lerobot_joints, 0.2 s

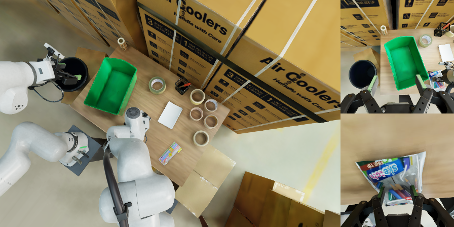R joints 17 18 28 -142 8 147 45, 262 30 23, -28 2 -96, -8 -100 0, 60. L joints 4 -64 6 -160 2 127 11, 353 360 406, 52 0 -86, -2 -100 -1, 86. Camera 329 -215 1201, 15 10 -98, 57 -82 0
{"right_j1.pos": 17.4, "right_j2.pos": 17.8, "right_j3.pos": 28.3, "right_j4.pos": -142.1, "right_j5.pos": 7.6, "right_j6.pos": 146.9, "right_j7.pos": 44.9, "right_grip.pos": 70, "left_j1.pos": 4.1, "left_j2.pos": -63.7, "left_j3.pos": 6.4, "left_j4.pos": -160.0, "left_j5.pos": 1.6, "left_j6.pos": 127.4, "left_j7.pos": 11.5, "left_grip.pos": 100}

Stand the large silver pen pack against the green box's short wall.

{"right_j1.pos": 17.6, "right_j2.pos": 13.6, "right_j3.pos": 32.2, "right_j4.pos": -150.9, "right_j5.pos": 14.4, "right_j6.pos": 153.1, "right_j7.pos": 45.9, "right_grip.pos": 70, "left_j1.pos": 4.1, "left_j2.pos": -63.7, "left_j3.pos": 6.4, "left_j4.pos": -160.0, "left_j5.pos": 1.6, "left_j6.pos": 127.4, "left_j7.pos": 11.5, "left_grip.pos": 100}
